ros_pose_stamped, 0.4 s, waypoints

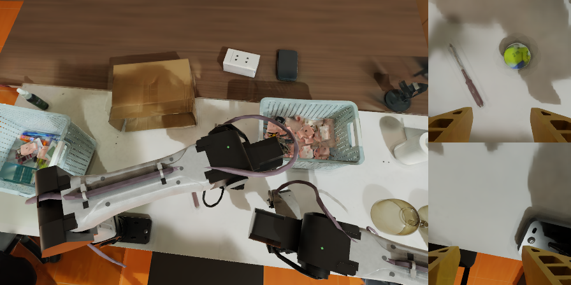R 30 -152 99, -1 -2 -100, 26 -96 2, 51. L 161 19 147, 14 10 -99, -4 -99 -11, 45. Camera 53 0 719, 31 6 -95, 8 -100 -4
right_pose: {position: {x: 0.0298, y: -0.1519, z: 0.0990}, orientation: {x: 0.991, y: 0.133, z: -0.006, w: 0.012}}
right_gripper: {position: 0.0508}
left_pose: {position: {x: 0.1606, y: 0.0194, z: 0.1469}, orientation: {x: -0.996, y: 0.023, z: -0.068, w: 0.053}}
left_gripper: {position: 0.0453}

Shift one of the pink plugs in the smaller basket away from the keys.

right_pose: {position: {x: 0.0562, y: -0.1438, z: 0.1707}, orientation: {x: 0.986, y: 0.167, z: 0.013, w: -0.001}}
right_gripper: {position: 0.0514}
left_pose: {position: {x: 0.1293, y: 0.0716, z: 0.1302}, orientation: {x: -0.991, y: -0.122, z: -0.045, w: 0.027}}
left_gripper: {position: 0.0428}
